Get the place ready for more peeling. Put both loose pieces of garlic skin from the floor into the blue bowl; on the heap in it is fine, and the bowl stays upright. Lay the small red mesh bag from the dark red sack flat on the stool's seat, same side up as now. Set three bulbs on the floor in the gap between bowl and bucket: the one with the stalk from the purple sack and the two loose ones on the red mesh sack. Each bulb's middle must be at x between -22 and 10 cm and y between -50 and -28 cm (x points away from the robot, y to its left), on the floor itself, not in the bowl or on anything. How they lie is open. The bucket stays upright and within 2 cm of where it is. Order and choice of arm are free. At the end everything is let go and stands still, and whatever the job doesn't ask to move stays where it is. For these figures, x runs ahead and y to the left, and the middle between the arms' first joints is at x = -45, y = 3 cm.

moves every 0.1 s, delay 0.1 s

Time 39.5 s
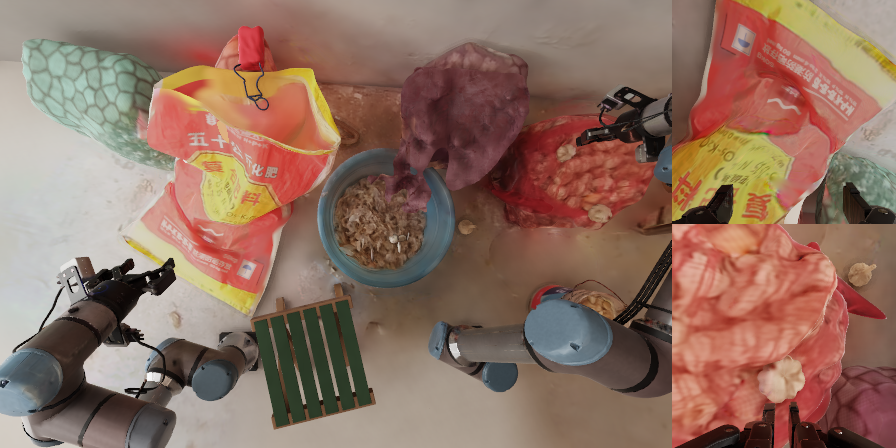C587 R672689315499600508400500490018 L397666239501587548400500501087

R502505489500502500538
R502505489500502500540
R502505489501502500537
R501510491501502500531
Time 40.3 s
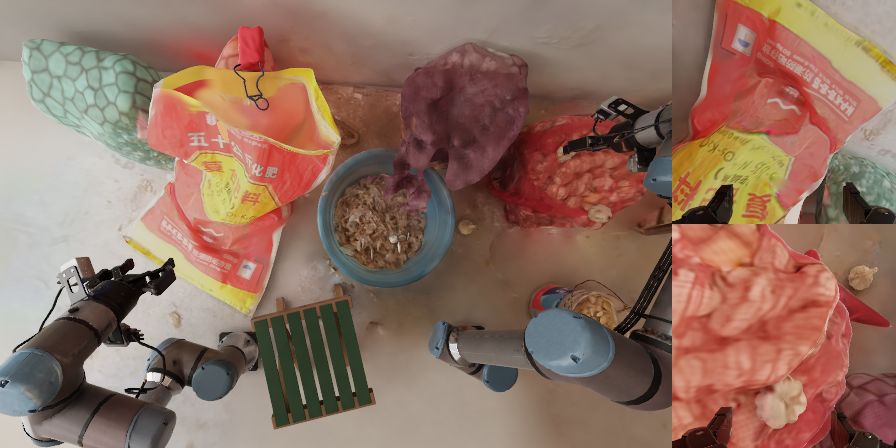C587 R673695311499600508400500493080 L397666239501587548400500501087

R500515500
R501508500
R501504500
R500502500
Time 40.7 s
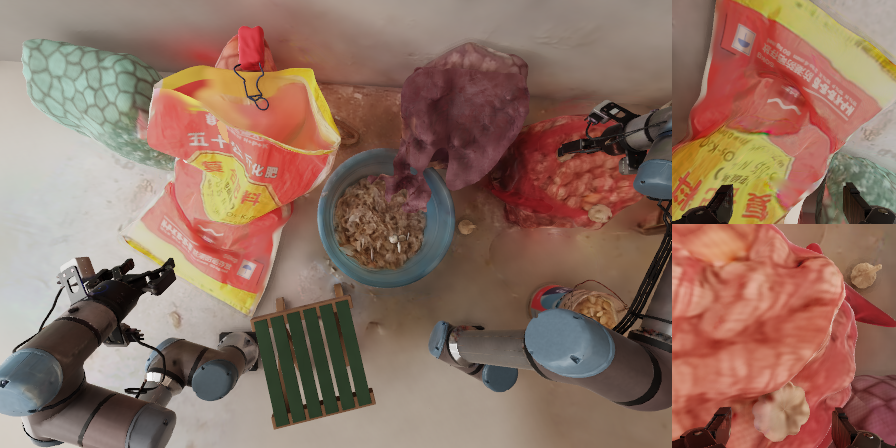C587 R673699311499600508400500493080 L397666239501587548400500501087

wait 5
R500505500
R500509501
R500513501
R500515502
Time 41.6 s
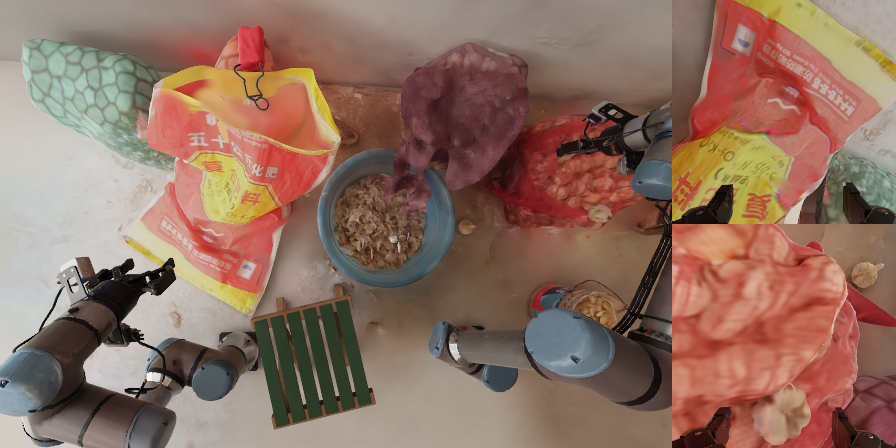C587 R673700311499600508400500493080 L397666239501587548400500501087

R500513501
R500510501
R500506501500499500460
R500504501500499500460
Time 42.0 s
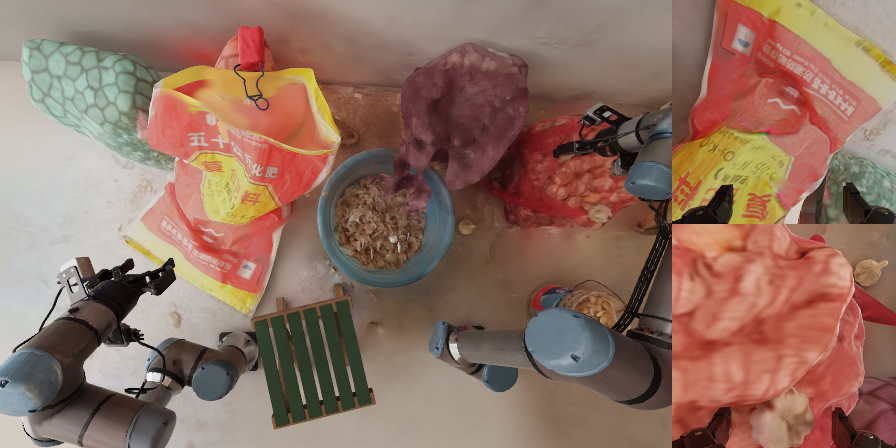C587 R673703312499600508400500493080 L397666239501587548400500501087

R500502500500499500460
hold
R500500500500500500460
R500500500500500500460
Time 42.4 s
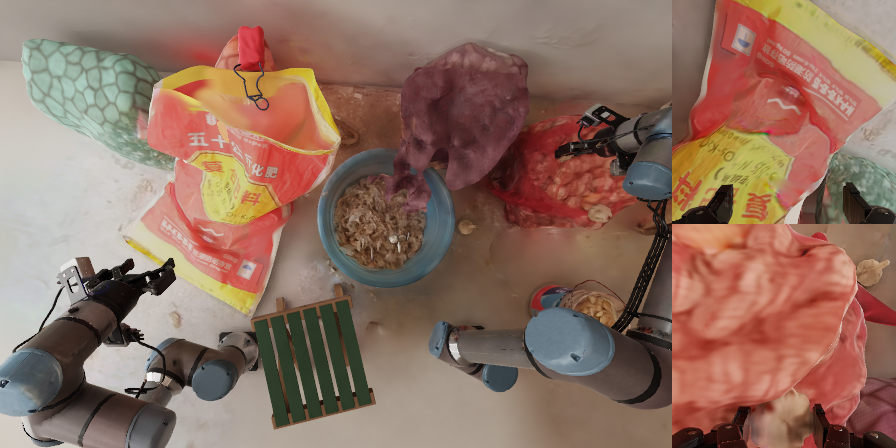C587 R673704312499600508400500493051 L397666239501587548400500501087

R500500500500500500460
R500500500500500500460
R500491501500500500460
R500482501
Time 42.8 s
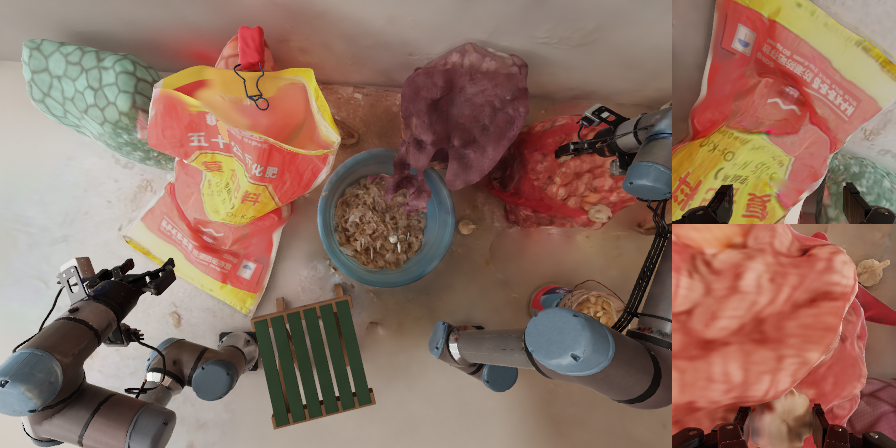C587 R673704312499600508400500493051 L397666239501587548400500501087

R500469501
R500459502
R500458501
R500460501
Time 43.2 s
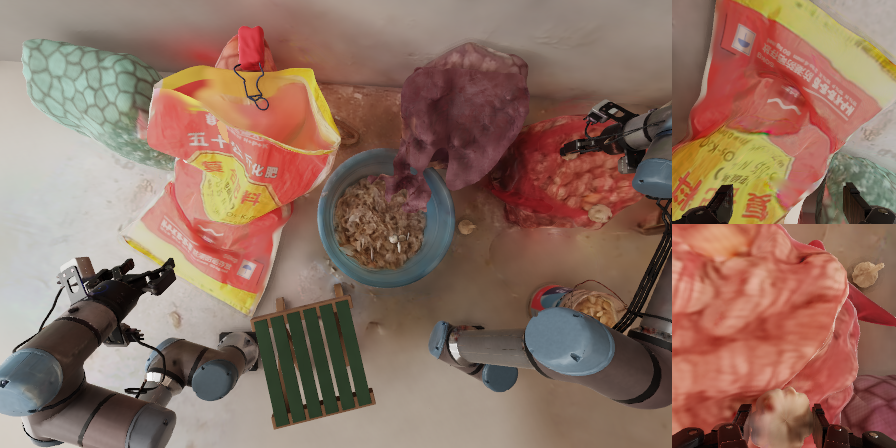C587 R673697312499600508400500493051 L397666239501587548400500501087

R500471501
R500481500
R500489500
R499495500
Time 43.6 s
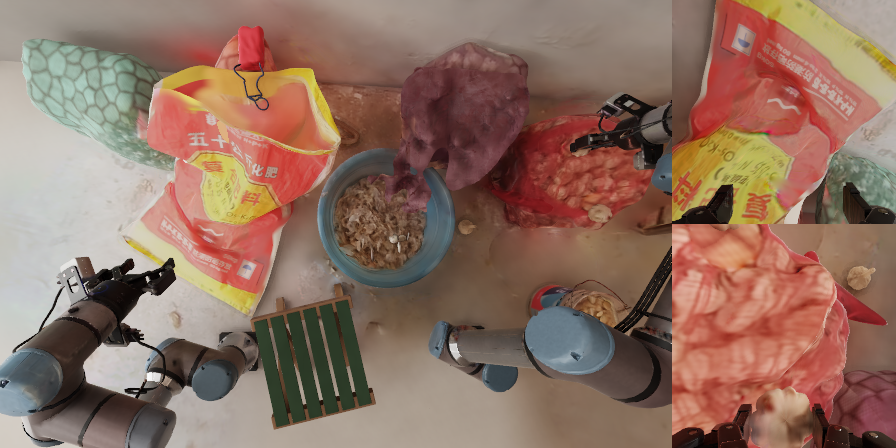C587 R673690312499600508400500493051 L397666239501587548400500501087

R500497500
hold
hold
hold
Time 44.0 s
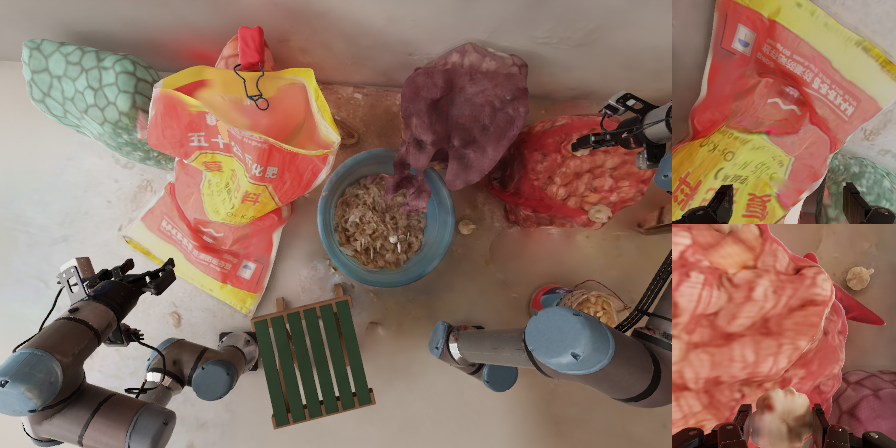C587 R673689312499600508400500493051 L397666239501587548400500501087

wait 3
R492495491
R484489481
R470484462500499500490
R459480445501498500490
R452487427501497500490
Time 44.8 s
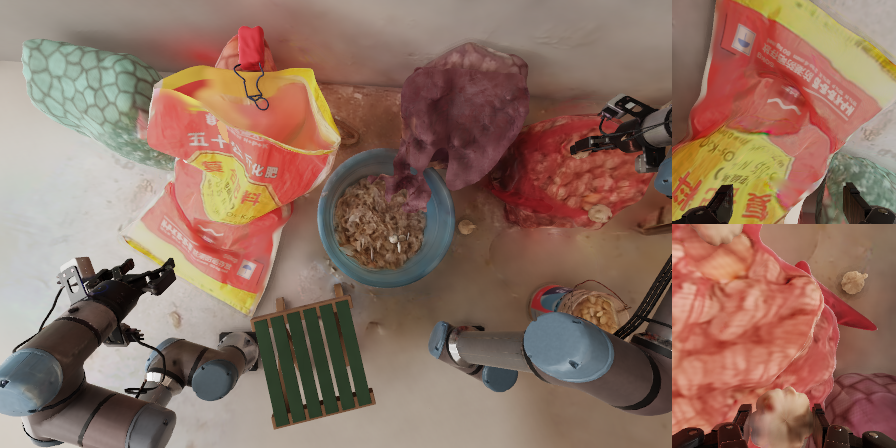C587 R669687308499600508400500493051 L397666239501587548400500501087

R448494414501496500490
R445499406501496500490
R444502402500496500490
R443508400500496500490
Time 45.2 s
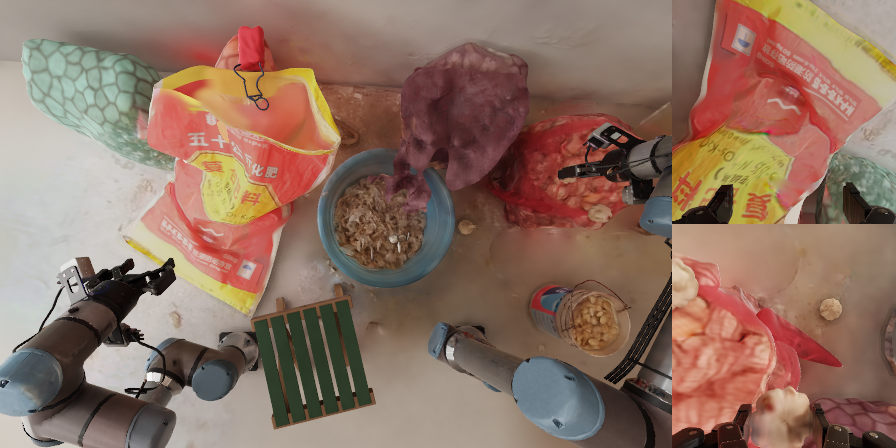C587 R655685286499600508401500490051 L397666239501587548400500501087

R443514400500496500490
R446529404500495500490
R449542408500495500490
R456561420501495500490
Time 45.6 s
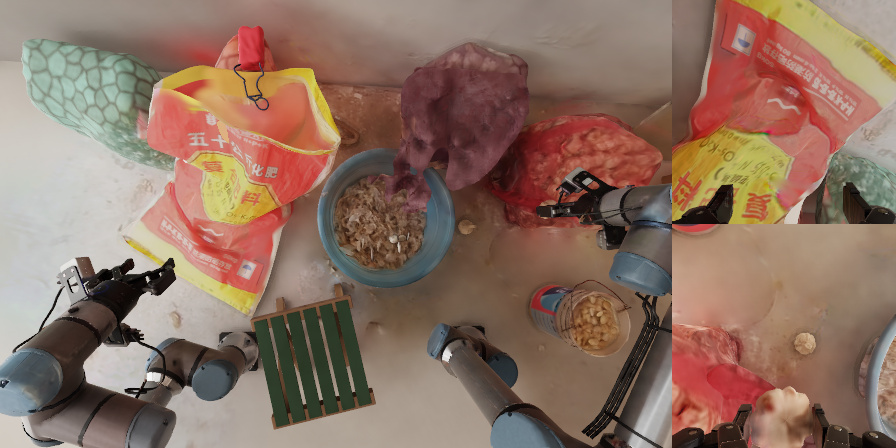C587 R642689263498600508401500486051 L397666239501587548400500501087

R462575431501495500490
R471590447501495500490
R478600459500495500490
R485608471500495500490
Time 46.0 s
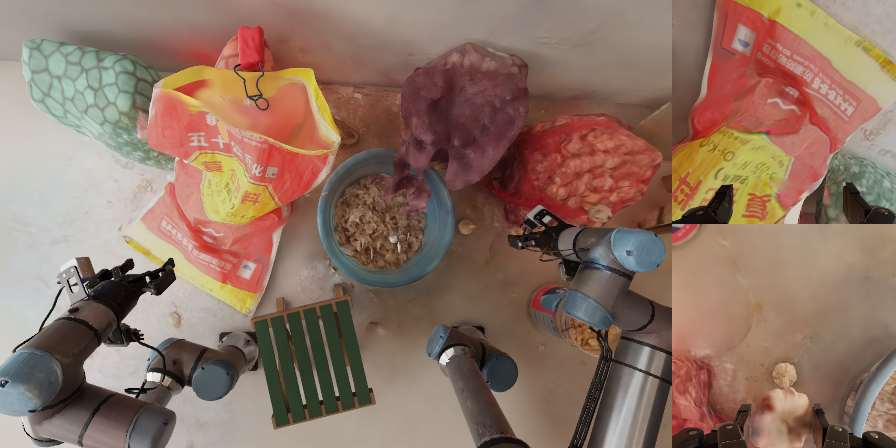C587 R633708248498600508402500482051 L397666239501587548400500501087

R490612480500495500490
R493614485500496500490
R495616488500496500490
R495612490500496500490
